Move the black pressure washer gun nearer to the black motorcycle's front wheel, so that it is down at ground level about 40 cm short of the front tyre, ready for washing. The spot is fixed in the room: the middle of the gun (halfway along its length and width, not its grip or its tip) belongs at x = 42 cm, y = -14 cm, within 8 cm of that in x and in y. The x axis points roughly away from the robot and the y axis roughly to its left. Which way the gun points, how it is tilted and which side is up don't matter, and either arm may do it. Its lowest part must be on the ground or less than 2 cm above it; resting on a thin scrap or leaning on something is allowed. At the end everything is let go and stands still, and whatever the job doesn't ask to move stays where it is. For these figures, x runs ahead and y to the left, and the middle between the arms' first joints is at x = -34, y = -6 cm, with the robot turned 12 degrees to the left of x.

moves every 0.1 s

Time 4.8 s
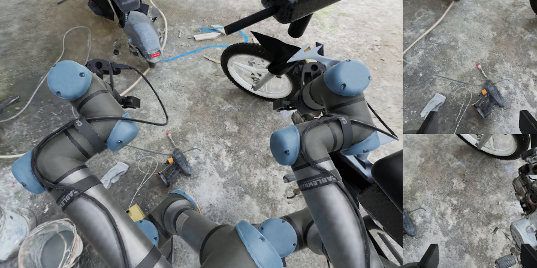C558 R577656366502589546600499498087 L434649365497586552600503500088

R494505502
R488510504
R474522509498498500500
R466530512497497500500
R454543516496496500500
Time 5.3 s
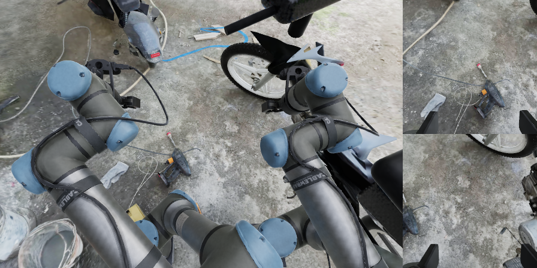C558 R567664370500590544600499501087 L434649365497586552600503500088

R449549518496496500500
R446554519495494500500
R447554520494494500500
R448555519494493501500
R448556519494493501500
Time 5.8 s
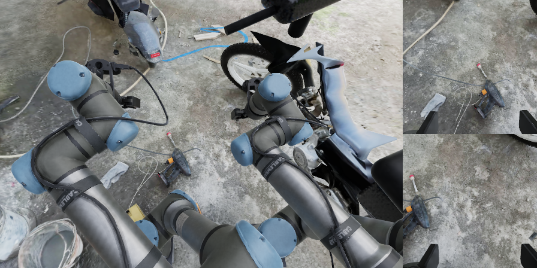C558 R544688379496593536600500510087 L434649365497586552600503500088

R449557518493492501500
R450558518493492500500
R451559518493492500500
R452560517493492500500
R452561517492492500500
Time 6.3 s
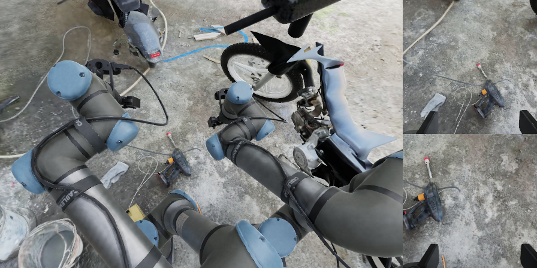C558 R522714388492596525598503522087 L434649365497586552600503500088

R453561517492492500500
R454561517492491500500
R455562516493491500500
R456563516493491501500
R457564515493492501500
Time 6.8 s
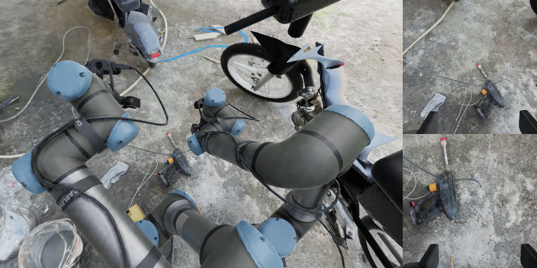C558 R502742396488599512594507534087 L434649365497586552600503500088

R458564515493492500500
R459565514493492500500
R461566513493493500500
R462567512493493501500
R463569510494494500500
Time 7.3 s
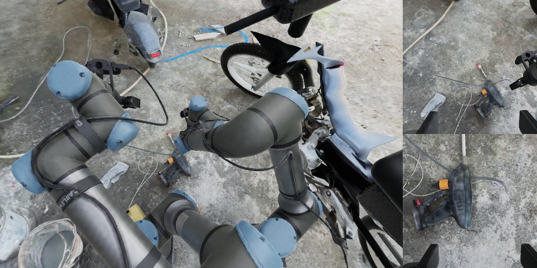C558 R484771403487599500589512543087 L434649365497586552600503500088

R465570510495493500500
R467571509495494500500
R469572508495495500500
R472573505496497500500
R474574503498497500500
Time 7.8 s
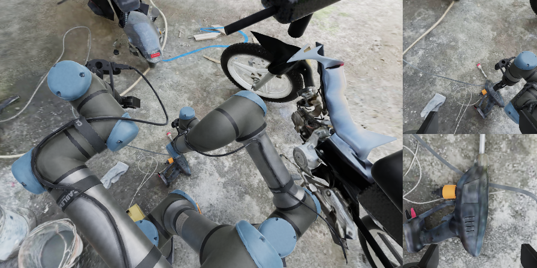C558 R471803407487599492586515549087 L434649365497586552600503500088

R480567501
R484561499
R491543498
R494532498
R498514499
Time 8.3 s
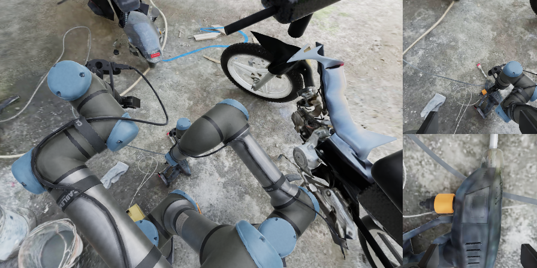C558 R465825407487599492585515550087 L434649365497586552600503500088

R498507499
hold
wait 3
R500506497
R501513495
R500522493500501500500
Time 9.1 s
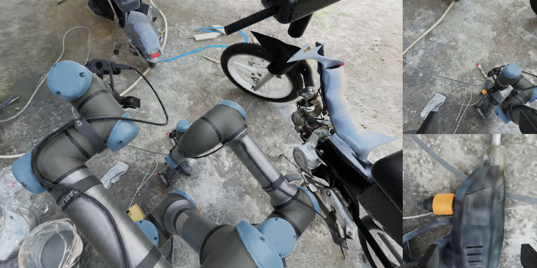C558 R465828406487599492585516550087 L434649365497586552600503500088

R499527493
R497527495
R497524497
R498518499
R499514499
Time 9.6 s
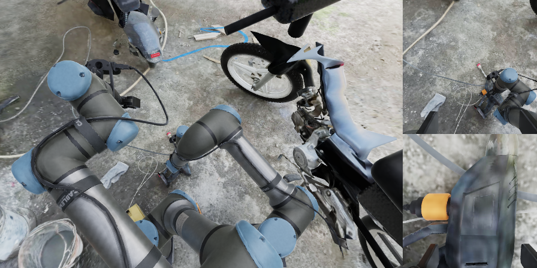C558 R464839404487599492585516550087 L434649365497586552600503500088

R499511499
R499512499
R498511499
R499511499
R499507499
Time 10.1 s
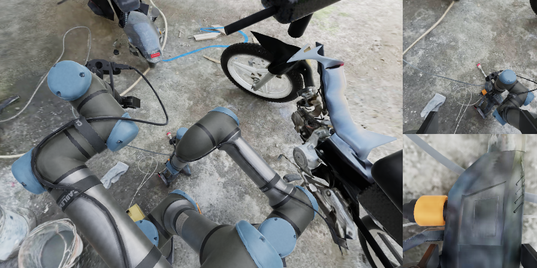C558 R463843404487599492585516550087 L434649365497586552600503500088

R500504500
hold
hold
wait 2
R501499500500501500484
R500498500500501500484
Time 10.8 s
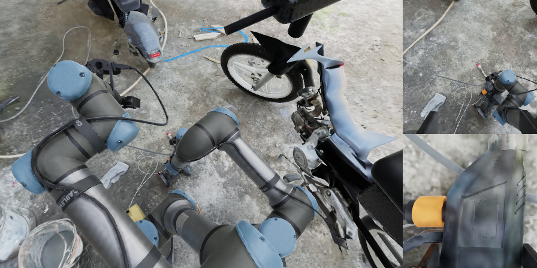C558 R463844404487599492586515549084 L434649365497586552600503500088

R500496500500500500486
R500494500500500500490
R500488500500500500490
R498483501500500501490
R500472502
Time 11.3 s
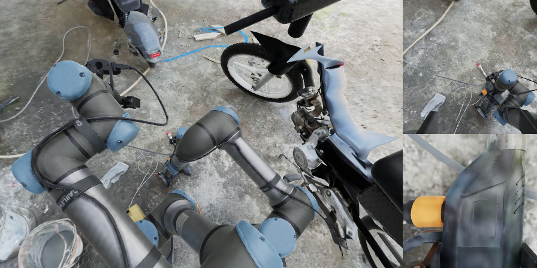C558 R464840403487599492586515549082 L434649365497586552600503500088

R501464503
R507459506
R510461507
R508476505
R503488503
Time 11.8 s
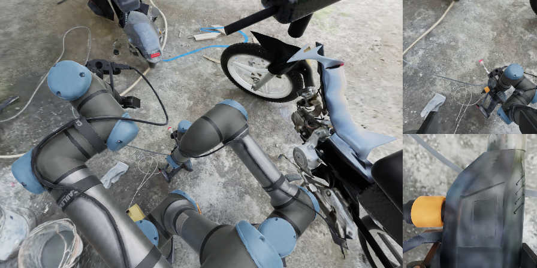C558 R467827405487599492586516549082 L434649365497586552600503500088

R499497501
R499498501
R499498501
R499497501
R499497501
R499497501
R498497502
R498497502
R499498502
R499498501
R499498501
R499498501
R499498501
R506498504
R514497506
R532496512
R543495516
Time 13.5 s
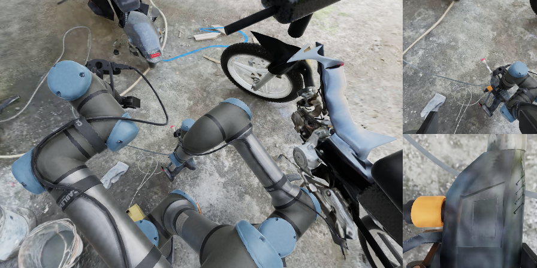C558 R474826408486599492586516549082 L434649365497586552600503500088

R557495522
R562495524
R568496525
R568496525
R568497525
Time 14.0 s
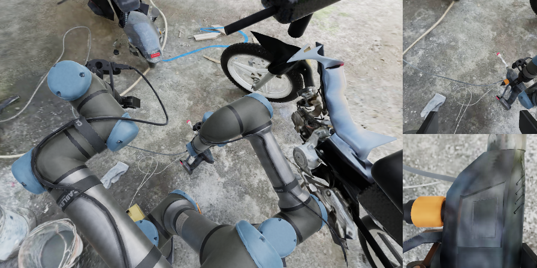C558 R503824418486599492586516549082 L434649365497586552600503500088

R567497525
R567498526
R567499526
R567500526
R567502525
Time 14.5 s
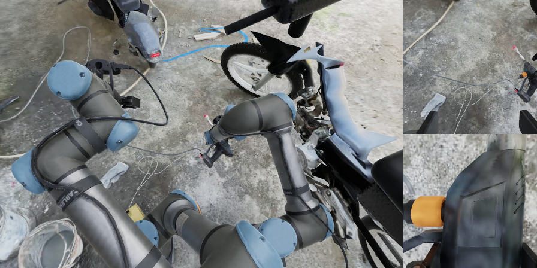C558 R533823429486599492586516549082 L434649365497586552600503500088

R568505524
R568506524
R568509524
R567510524
R566516523
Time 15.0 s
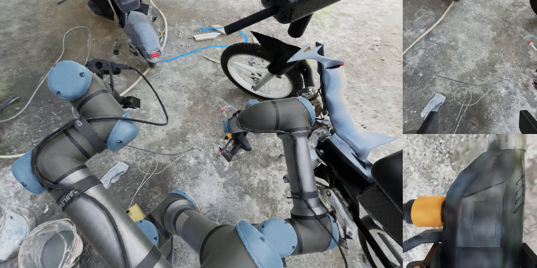C558 R564825439486599492586516549082 L434649365497586552600503500088

R565520522
R553531518
R542538514
R522538506
R511531502
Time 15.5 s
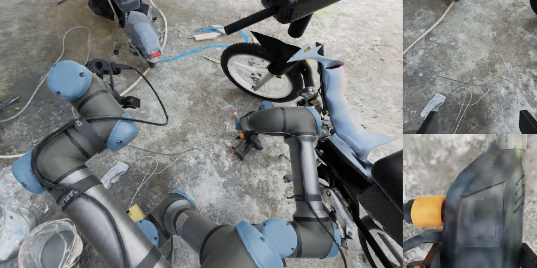C558 R583838446486599492586516549082 L434649365497586552600503500088

R501522498
R501518499
R501510499
R501506499
R500502499
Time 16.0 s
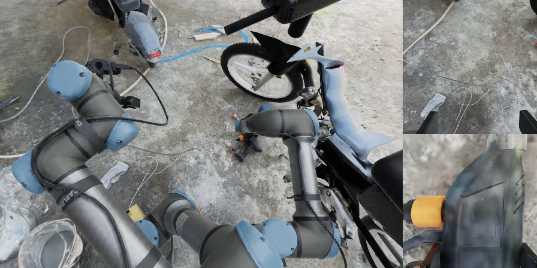C558 R584843446486599492586516549082 L434649365497586552600503500088

R500502499
R500502499
hold
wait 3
R500500500500500500514
R500499500500500500505
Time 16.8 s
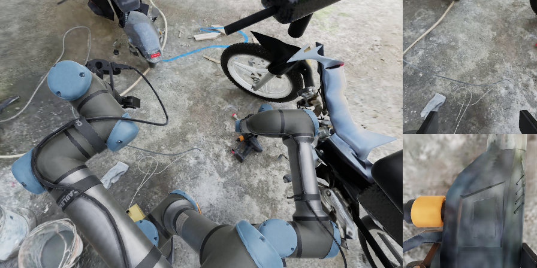C558 R584844446486599492586516549084 L434649365497586552600503500088

R500499500500500500505
R500498500
R501492500
R502486501
R504469503
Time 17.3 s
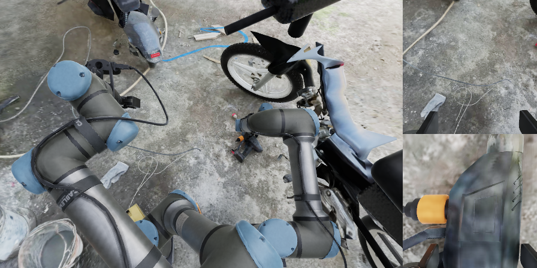C558 R584841446486599492586516549087 L434649365497586552600503500088

R506456504
R507442504
R506438504
R505443503
R504451502
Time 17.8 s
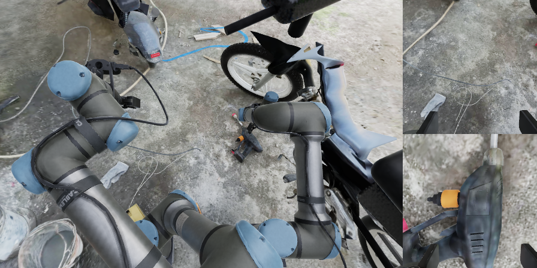C558 R586817448486599492586516549087 L434649365497586552600503500088

R503467501
R503477500
R502490500
R501495500
hold
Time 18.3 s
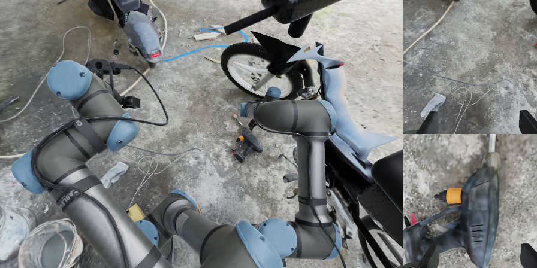C558 R587810448486599492586516549087 L434649365497586552600503500088

hold
hold
hold
hold
hold
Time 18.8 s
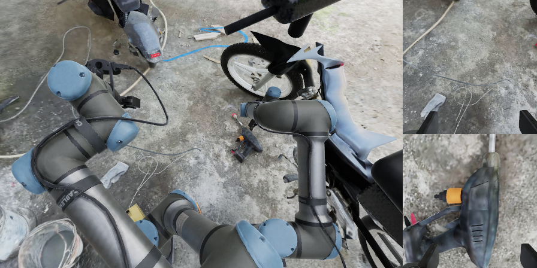C558 R587809448486599492586516549087 L434649365497586552600503500088

hold
hold
hold
hold
hold
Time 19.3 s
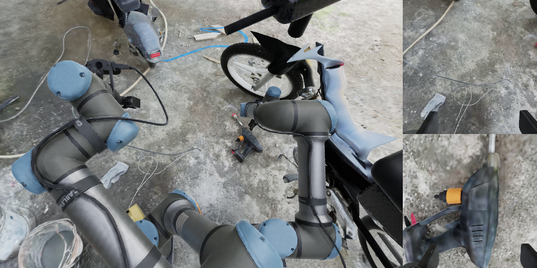C558 R587809448486599492586516549087 L434649365497586552600503500088

done
